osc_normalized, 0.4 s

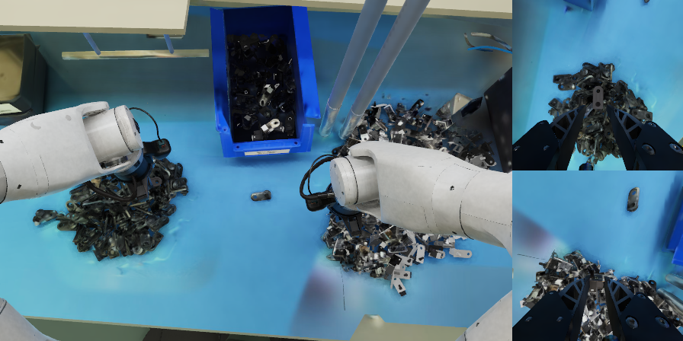R 341 -175 103, 0 0 -100, 96 28 0, 21. L 377 251 107, 0 0 -100, -90 -43 -1, 34. Camera 149 -11 974, 29 2 -96, 7 -100 0

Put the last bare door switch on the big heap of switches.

[0.075, -0.324, -0.070, 0.000, 0.000, 0.000, 0.75, 0.000, 0.000, 0.000, 0.000, 0.000, 0.000, 0.15]
